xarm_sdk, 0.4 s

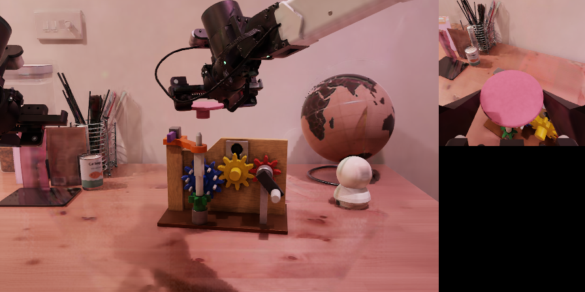R 406 23 248, 80 35 -49, 40 -92 0, 80. L 240 280 215, 82 0 -57, 0 100 0, 30. Camera -338 -16 350, 97 1 -23, 2 -100 0
right.set_servo_cartesian([406.0, 23.3, 247.9, 179.5, -60.7, 24.0])
right.set_gripper_position(771)
left.set_servo_cartesian([240.1, 280.3, 214.9, 179.5, 55.1, 179.6])
left.set_gripper_position(288)

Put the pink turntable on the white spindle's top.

right.set_servo_cartesian([409.7, 28.6, 235.4, 180.5, -60.8, 22.2])
right.set_gripper_position(380)
left.set_servo_cartesian([240.1, 280.3, 214.8, 179.5, 55.0, 179.6])
